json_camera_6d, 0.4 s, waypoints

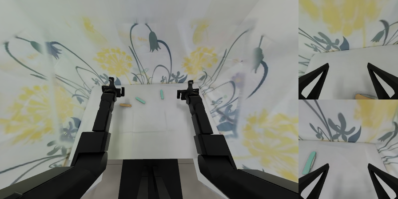R 278 -67 648, 6 -44 89, 99 -7 -10, 99. L -256 -88 639, -11 -47 87, 99 6 16, 99. Base. Camera 641, 1 -49 -87
{"right": {"position": [0.278, -0.067, 0.648], "rotation": [-0.108, -0.894, -0.435, 0.992, -0.069, -0.105], "gripper": 0.099}, "left": {"position": [-0.256, -0.088, 0.639], "rotation": [0.130, -0.878, -0.460, 0.985, 0.061, 0.161], "gripper": 0.099}, "base": [0.000, 0.000, 0.000]}

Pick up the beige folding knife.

{"right": {"position": [0.278, -0.067, 0.648], "rotation": [-0.108, -0.894, -0.435, 0.992, -0.069, -0.105], "gripper": 0.099}, "left": {"position": [-0.256, -0.087, 0.639], "rotation": [0.130, -0.879, -0.460, 0.985, 0.061, 0.161], "gripper": 0.099}, "base": [0.021, 0.000, 0.000]}
